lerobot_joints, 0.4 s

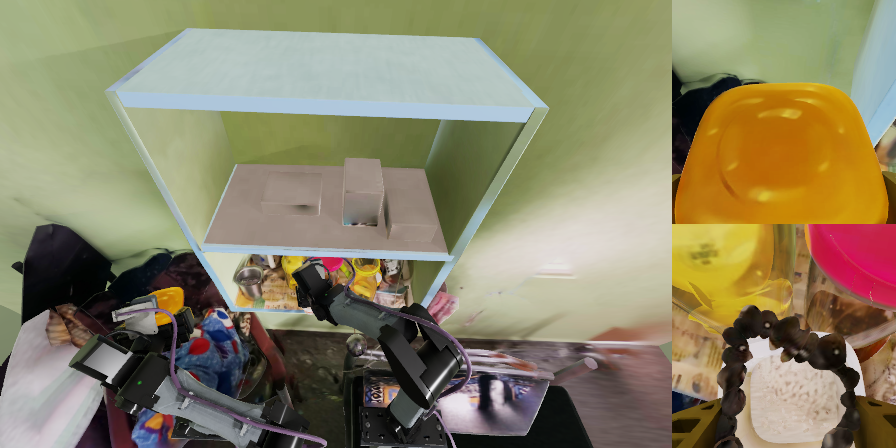R joints 43 95 55 -14 16 23, 327 16 99, 61 19 -77, 27 -96 -3, 54. L joints 72 30 34 -42 48 30, 172 361 227, 87 27 -42, 30 -95 1, 88. Camera -105 -44 886, 67 0 -74, 3 -100 3
{"right_j1.pos": 43.4, "right_j2.pos": 94.7, "right_j3.pos": 54.9, "right_j4.pos": -13.6, "right_j5.pos": 16.2, "right_j6.pos": 22.6, "right_grip.pos": 58, "left_j1.pos": 72.1, "left_j2.pos": 30.4, "left_j3.pos": 34.1, "left_j4.pos": -42.1, "left_j5.pos": 48.1, "left_j6.pos": 30.0, "left_grip.pos": 95}

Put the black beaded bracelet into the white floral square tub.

{"right_j1.pos": 43.1, "right_j2.pos": 98.2, "right_j3.pos": 55.2, "right_j4.pos": -13.9, "right_j5.pos": 15.2, "right_j6.pos": 21.7, "right_grip.pos": 73, "left_j1.pos": 72.1, "left_j2.pos": 30.4, "left_j3.pos": 34.1, "left_j4.pos": -42.1, "left_j5.pos": 48.1, "left_j6.pos": 30.0, "left_grip.pos": 71}
